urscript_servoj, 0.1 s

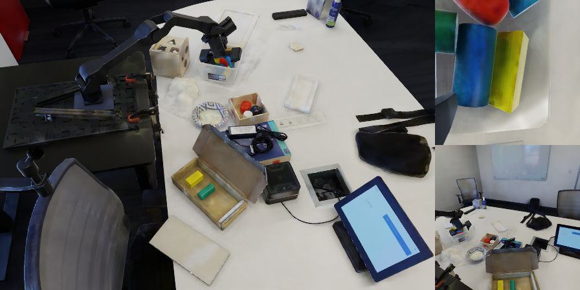R joints 21 162 134 -42 2 -43, 557 212 72, 32 10 -94, 86 -45 25, 84. Camera 243 -975 1045, 14 60 -79, 97 -22 1
servoj([0.3727, 2.8353, 2.3407, -0.7333, 0.0269, -0.7470])
rq_move(7)

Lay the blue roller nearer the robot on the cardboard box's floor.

servoj([0.3822, 2.8724, 2.3435, -0.7069, 0.0431, -0.7353])
rq_move(1)
